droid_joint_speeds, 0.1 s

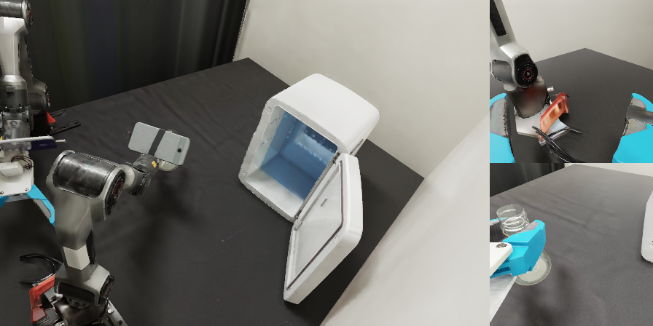R joints 29 92 -34 0 -37 137, 344 56 114, 67 68 -30, 71 -71 -1, 39. L joints -30 91 -27 -1 -47 143, -101 -151 140, -20 -96 -18, -97 23 -12, 133. Camera -32 -649 851, 52 51 -69, 82 -50 26

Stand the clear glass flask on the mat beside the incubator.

[0.00, 0.08, 0.05, -0.02, -0.11, -0.01, 0.79, 0.00, 0.00, 0.00, 0.00, 0.00, 0.00, 0.00]
